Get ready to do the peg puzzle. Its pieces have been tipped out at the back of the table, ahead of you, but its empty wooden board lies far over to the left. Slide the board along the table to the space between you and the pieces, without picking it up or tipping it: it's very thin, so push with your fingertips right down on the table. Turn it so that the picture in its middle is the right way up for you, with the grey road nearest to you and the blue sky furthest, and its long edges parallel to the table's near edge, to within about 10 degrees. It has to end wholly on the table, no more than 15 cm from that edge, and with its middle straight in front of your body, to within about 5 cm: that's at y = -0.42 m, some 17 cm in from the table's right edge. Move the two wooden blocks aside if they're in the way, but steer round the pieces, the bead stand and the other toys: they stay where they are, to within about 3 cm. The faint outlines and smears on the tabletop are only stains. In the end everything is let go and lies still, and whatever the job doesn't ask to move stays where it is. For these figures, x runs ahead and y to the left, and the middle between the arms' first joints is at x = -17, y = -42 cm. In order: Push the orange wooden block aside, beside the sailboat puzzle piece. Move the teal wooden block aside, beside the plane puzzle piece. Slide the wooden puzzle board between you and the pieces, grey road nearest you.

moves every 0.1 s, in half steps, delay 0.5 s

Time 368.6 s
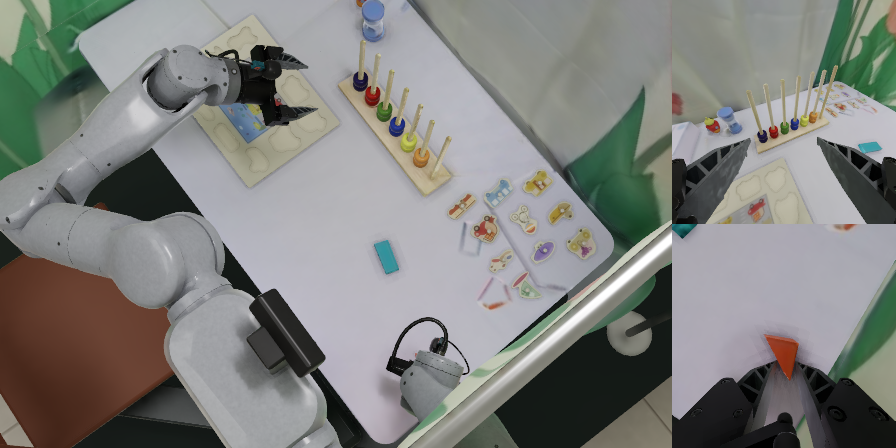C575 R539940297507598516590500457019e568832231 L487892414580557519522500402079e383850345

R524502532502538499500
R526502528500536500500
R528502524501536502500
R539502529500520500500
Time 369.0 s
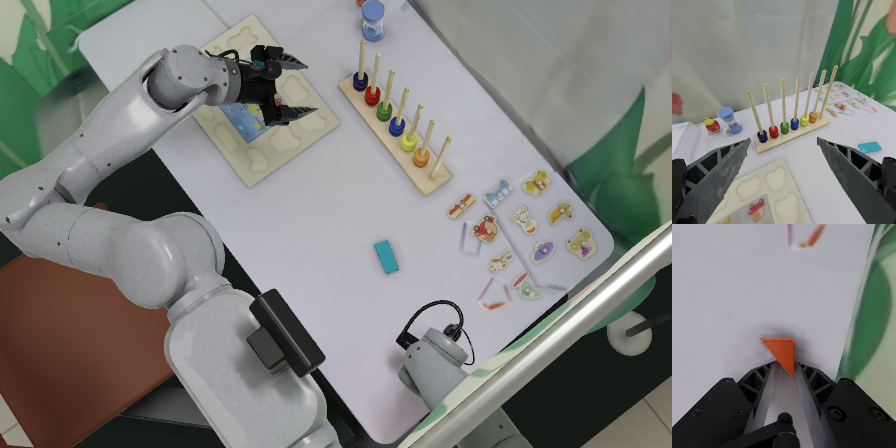C575 R544940303511599513575500434019e568836236 L487892414580557519522500402079e383850345

R544504529
R551500535
R552498533
R553498535
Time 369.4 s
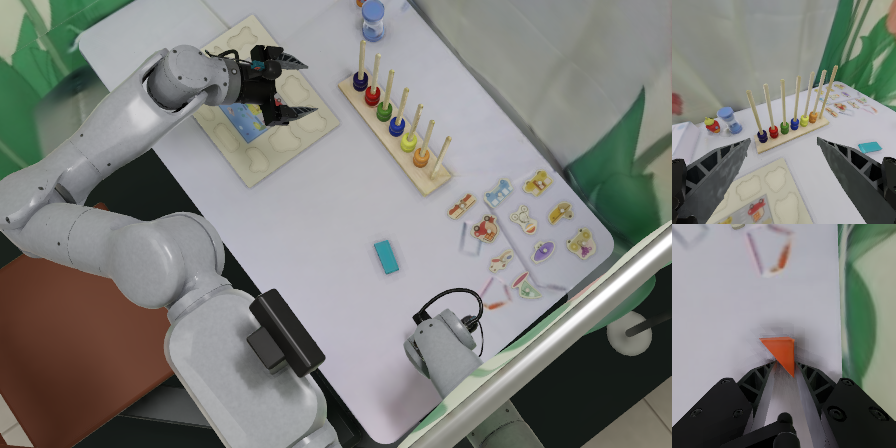C575 R549940309514598510554500416019e568838240 L487892414580557519522500402079e383850345

R552500533
R549498533
R547498533
R539498529
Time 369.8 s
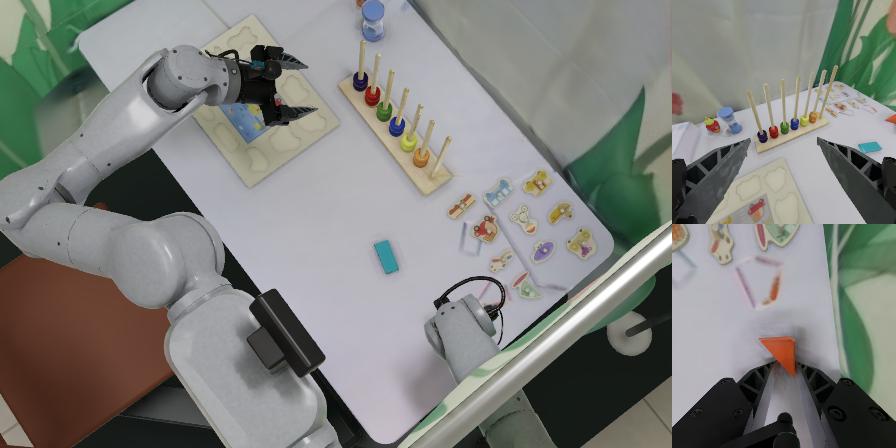C575 R559941315514599508552500415019e568838243 L487892414580557519522500402079e383850345

R531500522
R508494507502500499509
R486488495502500499509
R473456490500500500517
